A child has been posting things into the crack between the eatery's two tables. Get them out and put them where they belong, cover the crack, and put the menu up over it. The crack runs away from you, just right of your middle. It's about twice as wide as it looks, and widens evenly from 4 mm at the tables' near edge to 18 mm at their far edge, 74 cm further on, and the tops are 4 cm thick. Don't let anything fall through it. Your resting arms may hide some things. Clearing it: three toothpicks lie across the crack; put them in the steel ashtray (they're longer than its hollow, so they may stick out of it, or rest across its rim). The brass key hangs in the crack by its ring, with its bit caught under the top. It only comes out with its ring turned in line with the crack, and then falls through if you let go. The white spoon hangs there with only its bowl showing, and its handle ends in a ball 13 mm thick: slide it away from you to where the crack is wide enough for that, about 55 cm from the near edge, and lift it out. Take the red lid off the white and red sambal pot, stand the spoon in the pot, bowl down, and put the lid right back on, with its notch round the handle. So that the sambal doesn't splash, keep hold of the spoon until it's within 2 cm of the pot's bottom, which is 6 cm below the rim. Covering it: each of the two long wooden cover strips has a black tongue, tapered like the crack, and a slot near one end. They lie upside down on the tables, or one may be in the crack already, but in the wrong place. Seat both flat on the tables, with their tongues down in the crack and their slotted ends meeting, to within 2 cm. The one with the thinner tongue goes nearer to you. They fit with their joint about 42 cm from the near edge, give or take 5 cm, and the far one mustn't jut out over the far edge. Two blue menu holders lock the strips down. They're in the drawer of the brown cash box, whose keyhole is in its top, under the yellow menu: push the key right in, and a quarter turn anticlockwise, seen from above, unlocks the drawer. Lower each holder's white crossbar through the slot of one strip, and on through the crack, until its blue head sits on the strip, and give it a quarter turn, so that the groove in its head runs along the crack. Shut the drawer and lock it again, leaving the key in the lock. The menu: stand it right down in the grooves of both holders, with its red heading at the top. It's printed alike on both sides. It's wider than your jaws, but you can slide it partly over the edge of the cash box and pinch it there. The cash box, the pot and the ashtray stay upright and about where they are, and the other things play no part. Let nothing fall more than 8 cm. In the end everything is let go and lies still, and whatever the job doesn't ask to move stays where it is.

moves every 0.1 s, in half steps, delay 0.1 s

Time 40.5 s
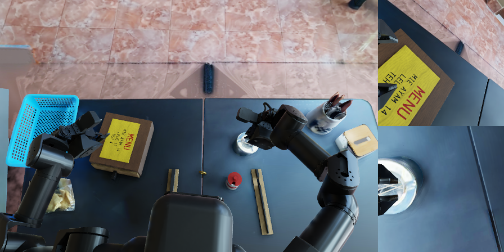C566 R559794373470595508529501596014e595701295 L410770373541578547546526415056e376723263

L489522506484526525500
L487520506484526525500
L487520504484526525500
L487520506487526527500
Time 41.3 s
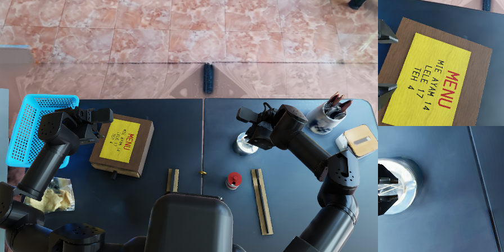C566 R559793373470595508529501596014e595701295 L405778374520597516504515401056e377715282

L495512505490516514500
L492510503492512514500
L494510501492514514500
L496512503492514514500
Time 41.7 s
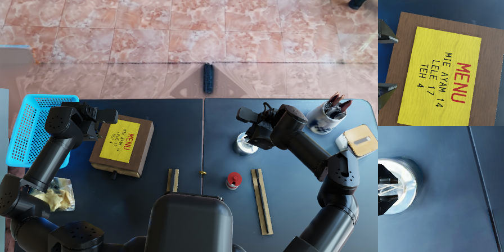C566 R559793373470595508529501596014e595701295 L404780375511599508491509401056e380715287

L494508503494510511500
L496508503494510509500
L494510503492512512500
L494510503492512512500
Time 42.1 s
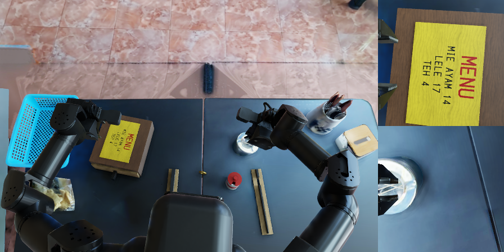C566 R559793373470595508529501596014e595701295 L403782375503600502482503402056e382715291

L498506502495508507500
hold
hold
hold
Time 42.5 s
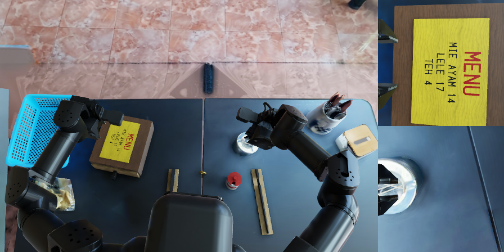C566 R559793373470595508529501596014e595701295 L402782376500600500479500402056e384715293

hold
L500504498
L500506498
L502512498
L502516498
L502516498500502500500
L502514498
L502516498500502500500
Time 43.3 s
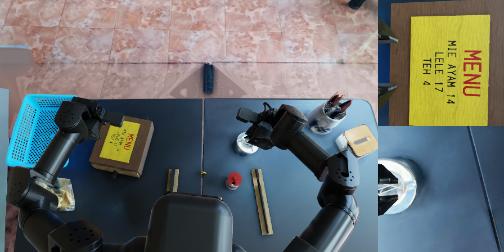C566 R559793373470595508529501596014e595701295 L403785376500600500478500402056e384716293

L502514498
L502516498
L502516500
L502514498500502500500e499494504
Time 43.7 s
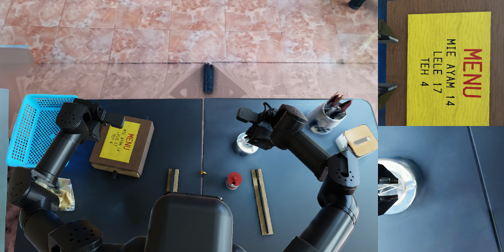C566 R559793373470595508529501596014e595701295 L403787375500600500477500403056e385716293

L500514498e499494504
L496514501
L496510501
L500510500
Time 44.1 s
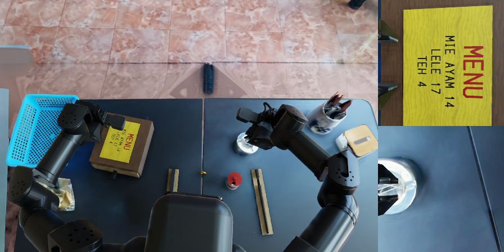C566 R559793373470595508529501596014e595701295 L403790375500600500477500403056e385716293

L500510500
L500512500
L500510500
L500510500
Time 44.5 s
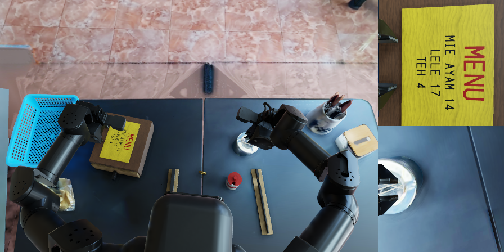C566 R559793373470595508529501596014e595701295 L403792375500600500477500403056e386716293

L500510500
L500510498
L500500500
hold
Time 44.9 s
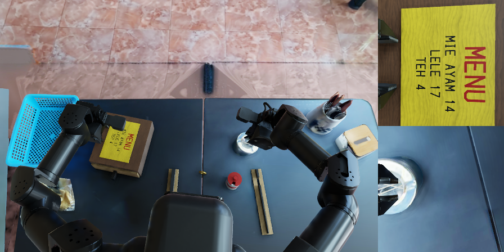C566 R559793373470595508529501596014e595701295 L403792376500600501477501403056e386717293

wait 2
L506502497
L513502494
L524502487
L532506484
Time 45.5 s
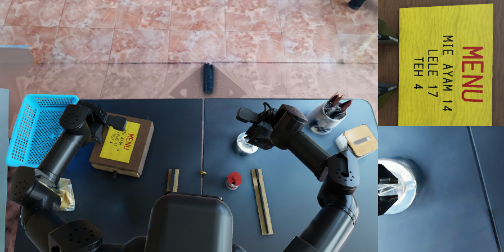C566 R559793373470595508529501596014e595701295 L405792375500600501477501403056e386717293

L533504482
L533506482
L535506479
L537502479
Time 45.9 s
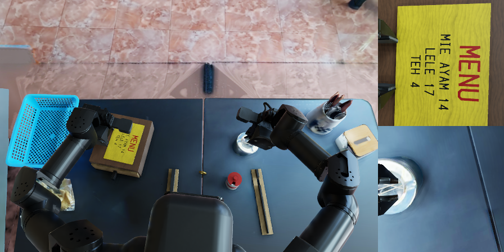C566 R559793373470595508529501596014e595701295 L410792372499600501478501403056e386718292

L539504479
L535508481
L522512488
L522508486
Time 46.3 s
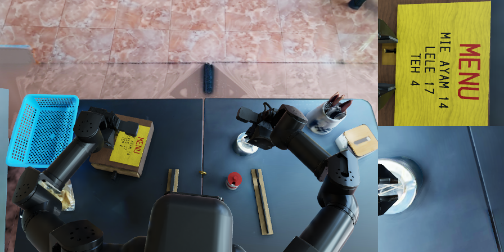C566 R559793373470595508529501596014e595701295 L416792370500600501477501403056e386720291

L523504484
L527504483
L518508489
L516508489
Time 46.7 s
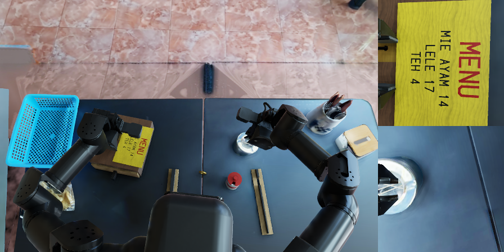C566 R559793373470595508529501596014e595701295 L419792368499600501477501403056e387721290

L518506487
L524506486
L520508486
L510508490
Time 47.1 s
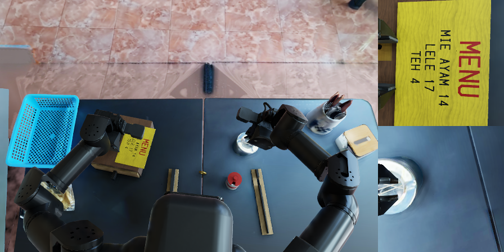C566 R559793373470595508529501596014e595701295 L422792367500600501477501403056e387721290

L507506493
L507506493
L507506493
L500500500500500500500
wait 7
L496498501
L491496504
L494466503
L496436503
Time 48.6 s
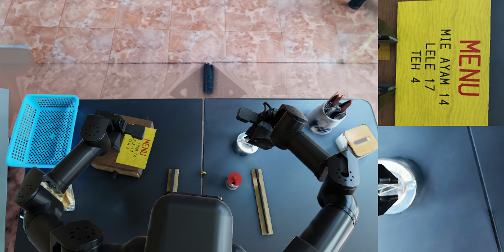C566 R559793373470595508529501596014e595701295 L421791366499600500477500403056e387721290

L530442499502504500500
L557468490504506499500
L569486479502508500500
L571490475500506500500e513500514
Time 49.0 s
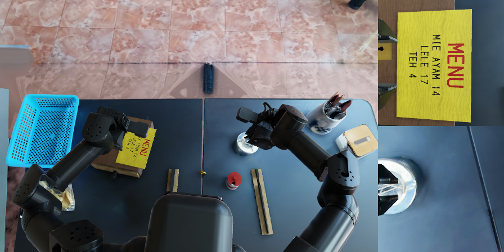C566 R559793373470595508529501596014e595701295 L429783364499600501474501403056e387720292

L571490477500506500500e515498518
L573488479502508500500
L545492488
L545494488500504498500
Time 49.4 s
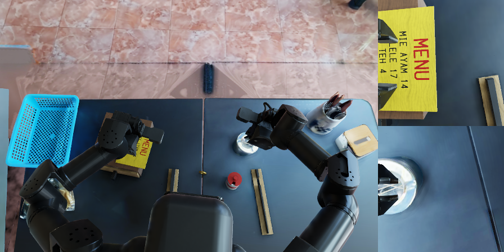C566 R559793373470595508529501596014e595701295 L442782360500600501470501405056e390721294

L554490484500504500500
L573490477502508500500e523496528
L545492488e508484523
L543494488502506500500
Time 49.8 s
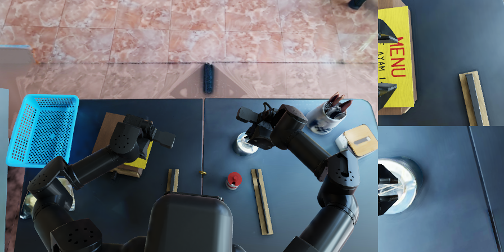C566 R559793373470595508529501596014e595701295 L452781356500600500467500406056e395722297

L556496486500506500500
L573498477500508498500
L569504479502506500500
L569510477500506500500e538494530
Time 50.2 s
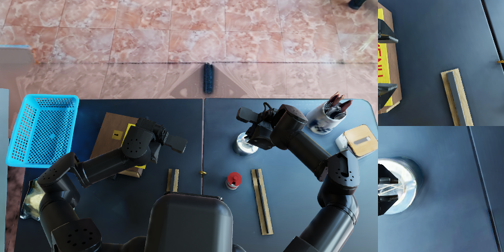C566 R559793373470595508529501596014e595701295 L464781352500600501464501407056e401722301

L569514477500506500500e538490532
L562516483502506502500
L562524481502506500500
L562528481500506500500
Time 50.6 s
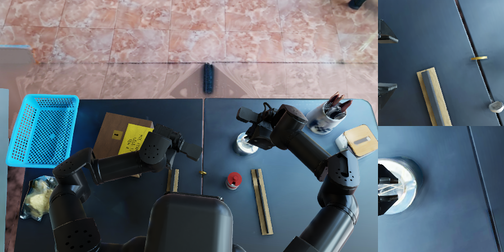C566 R559793373470595508529501596014e595701295 L478785347500600500459500409056e409723306

L537518489e527496515
L539518489500504500500e530492517
L549520489502504500500
L565526478500506500500
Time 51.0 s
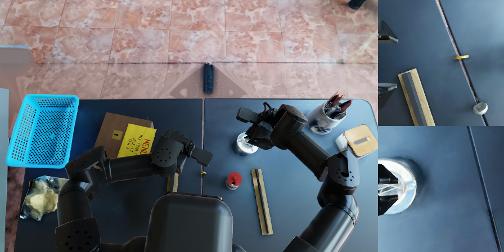C566 R559793373470595508529501596014e595701295 L488789344500600500456500410056e416724308

L537518489
L537518491502504500500
L545522490e540500507
L553524480500506500500e546500508
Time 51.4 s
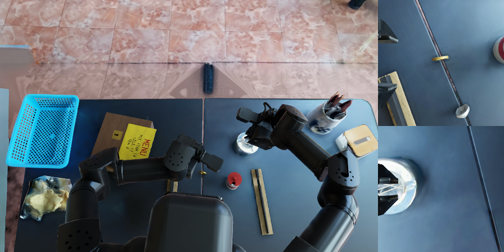C566 R559793373470595508529501596014e595701295 L498794340501600500453500412056e424726309

L537516489
L530512495
L526512495500502500500
L522510496
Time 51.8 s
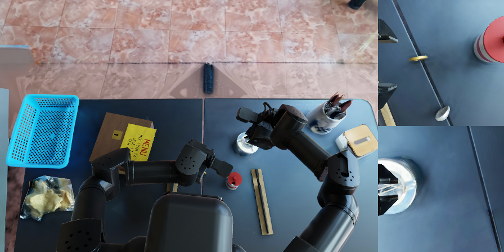C566 R559793373470595508529501596014e595701295 L504796338500600500451500413056e431726309

L518508497
L516506497
L514506498502502500500
L514506498
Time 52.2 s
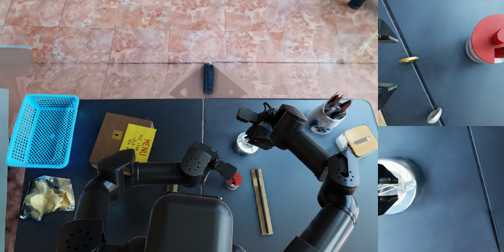C566 R559793373470595508529501596014e595701295 L507798337500600500450500413056e435727309

L514506498
L512504500
L506502501
hold
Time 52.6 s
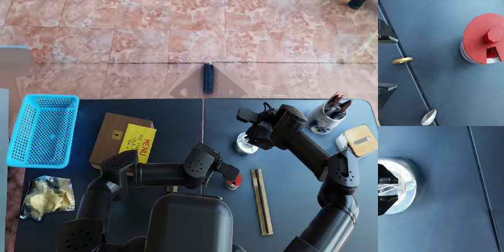C566 R559793373470595508529501596014e595701295 L509799336500600500450500414056e436728308

hold
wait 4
L501504504500500500470
L501508504500502500470
L503516504500504500479
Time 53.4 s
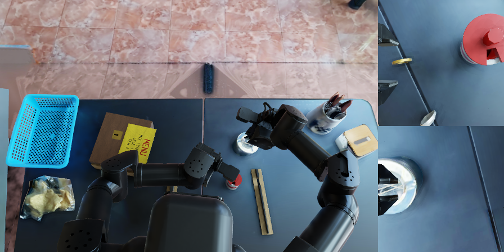C566 R559793373470595508529501596014e595701295 L509800336500600500449500414032e437728308

L503522504500504500494
L500526502
L500526500
L500524500
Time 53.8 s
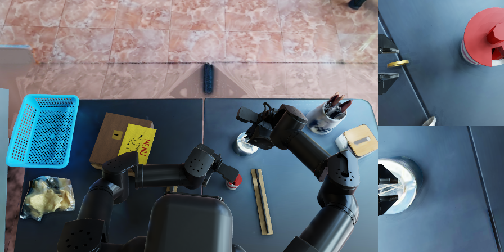C566 R559793373470595508529501596014e595701295 L510804337500600501448501415027e438729307

L500516500
L500512500
L502512500
L502514500
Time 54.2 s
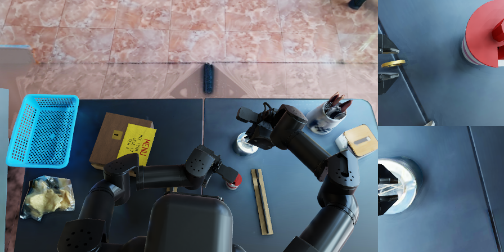C566 R559793373470595508529501596014e595701295 L510808337500600501448500415027e438730306

L500514500
L500514500
L500508500
hold
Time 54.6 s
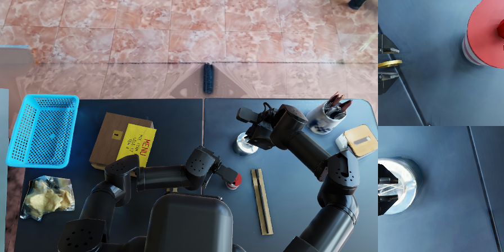C566 R559793373470595508529501596014e595701295 L510810337500600501448500415027e439731305

hold
hold
hold
L500500500500500498473
L500500500500500498473
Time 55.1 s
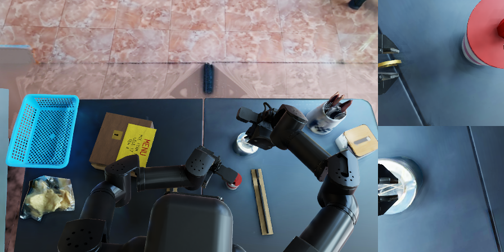C566 R559793373470595508529501596014e595701295 L510810337500600500448501415017e439731305

L500500498498500500484
hold
hold
hold
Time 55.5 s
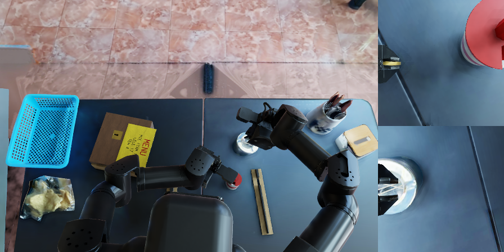C566 R559793373470595508529501596014e595701295 L510810337500600499448500415004e439731305

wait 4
L498498500
hold
L500496502
L500494502
L500496500502532500497
L500498500502562500497
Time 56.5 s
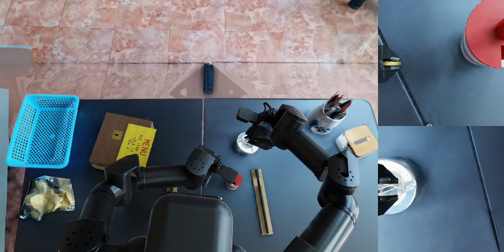C566 R559793373470595508529501596014e595701295 L510809337500600499441500419004e438729306

L496498503502572500497
L497498505502572500497
L497498507502574500497
L497500507500574500497
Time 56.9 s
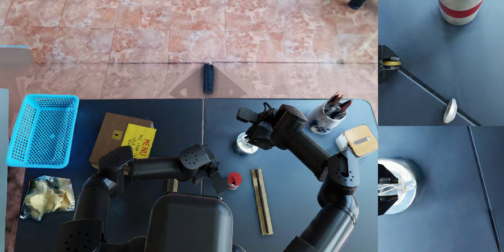C566 R559793373470595508529501596014e595701295 L510809336500600499408500461004e435723312

L497500507500572502497
L497500507502572502497
L497492507502542500497e508484509
L497486507502510500497e496500501
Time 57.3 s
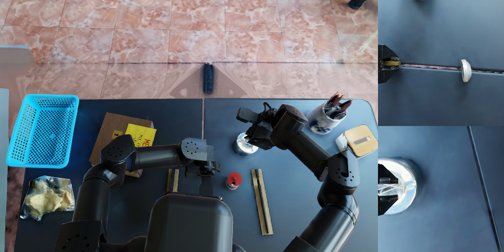C566 R559793373470595508529501596014e595701295 L510809337499600500400499506004e436717316

L500476502
L502470500
L502460502
L502452502
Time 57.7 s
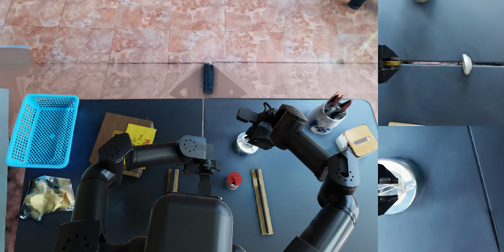C566 R559793373470595508529501596014e595701295 L509804337499600499400499505004e434716317

L504442501
L505436503
L493430507
L480428512
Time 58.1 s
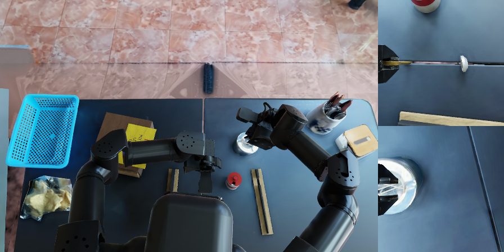C566 R559793373470595508529501596014e595701295 L509792337499600499400499505004e429712318

L464434517e454484502
L457442518e449484499
L472468511
L492488503
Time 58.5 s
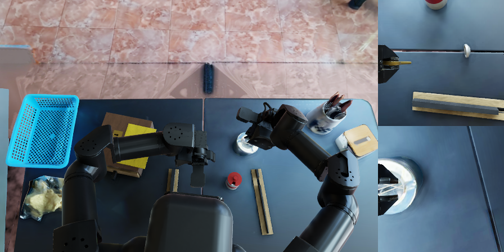C566 R559793373470595508529501596014e595701295 L501782340500600500400500504004e422709319

L502498498
L502498500
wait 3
L497496505500498500497e498494502
L480490516501494504497e491480508
L457482534501486508497e480458512
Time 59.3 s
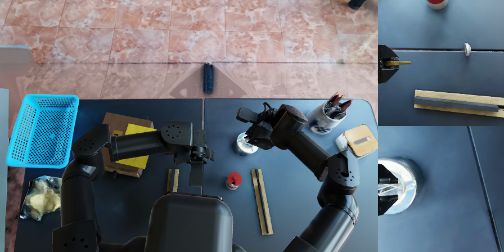C566 R559793373470595508529501596014e595701295 L500780341499600499400499503004e420705320

L432472553502478510497e470438516
L413458569504468511497e460418513
L392446578504460513497e453404511
L377432583506454513497e449394501
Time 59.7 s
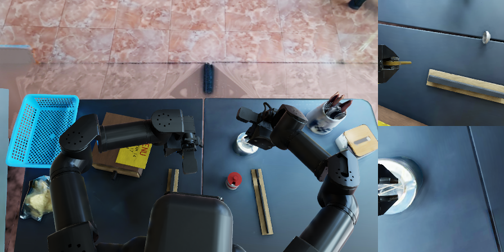C566 R559793373470595508529501596014e595701295 L484773353492600499402492482004e413691321

L363420586508446513497e443388490
L354408581508438511497e441388478
L350402570509434504497e439390464
L350398558510432500497e437398453
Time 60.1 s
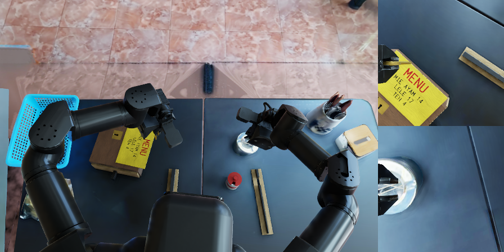C566 R559793373470595508529501596014e595701295 L457755368488599498419489442004e402671317

L355400542510432498497e441410446
L369408528509434494497e447424441
L385418515506438491497e450440440
L401432506506446489497e457454445
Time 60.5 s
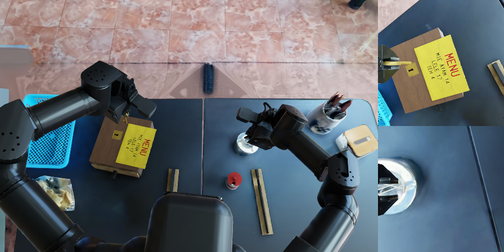C566 R559793373470595508529501596014e595701295 L431736374493600498454495411004e391655307

L421446500506456489497e465466452
L442462496503468491497e475476462
L467478496501482496497e486488478
L484492499502492500497e494496491
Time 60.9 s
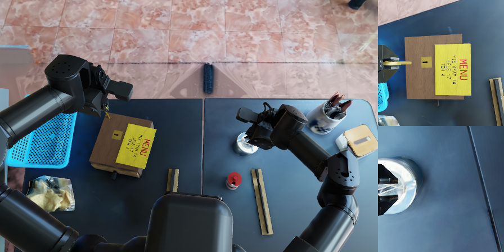C566 R559793373470595508529501596014e595701295 L419728374500600500475500403004e385649300

L494500499
hold
hold
hold
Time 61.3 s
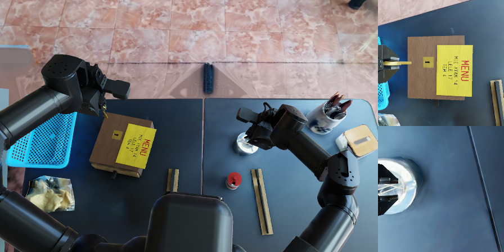C566 R559793373470595508529501596014e595701295 L419728374500600500476500403004e385649299

L498518500
L498534500
L497558496
L497572496
L497568496
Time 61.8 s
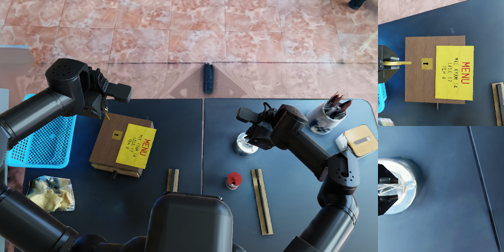C566 R559793373470595508529501596014e595701295 L419737374500600501477501403004e385652301

L497568496
L498570500
L498566498
L498564498
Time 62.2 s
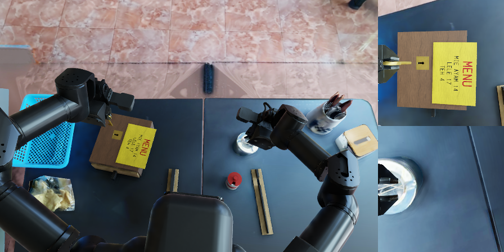C566 R559793373470595508529501596014e595701295 L419750374500600500477500403004e386657304

L500560500
L500554498
L500542498
L500534500
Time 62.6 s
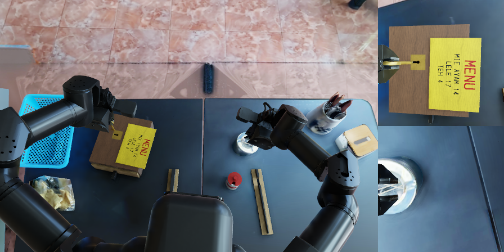C566 R559793373470595508529501596014e595701295 L418761373500600500477500403004e387661306

L500528502
L500522502
L500518502
L502516502
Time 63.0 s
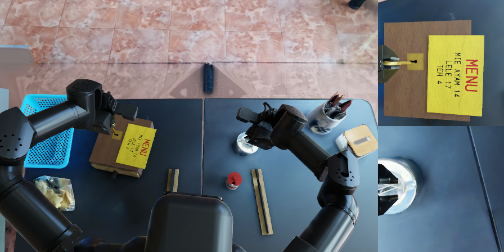C566 R559793373470595508529501596014e595701295 L418765373500600500477500403004e388663308

L502514502
L502514502
L500514502
L500508502
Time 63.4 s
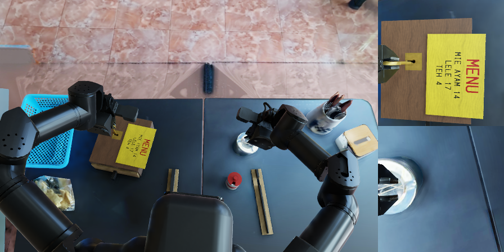C566 R559793373470595508529501596014e595701295 L418768373500600500477500403004e388665308

hold
L503500504
L503500504
hold
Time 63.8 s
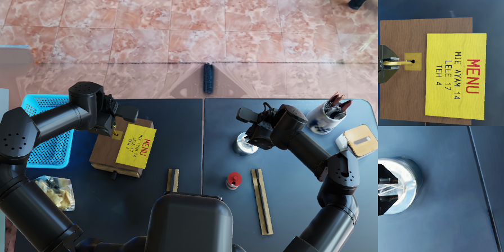C566 R559793373470595508529501596014e595701295 L418768373500600500477500403004e389665309

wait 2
L502502502
L503506504
L502508502
L500508500
L500508500
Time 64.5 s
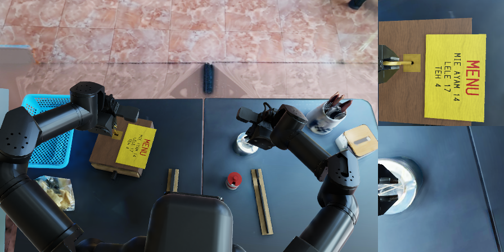C566 R559793373470595508529501596014e595701295 L419770374500600500477500403004e389666309

L498508500
L498506500
L498506500
L498506500
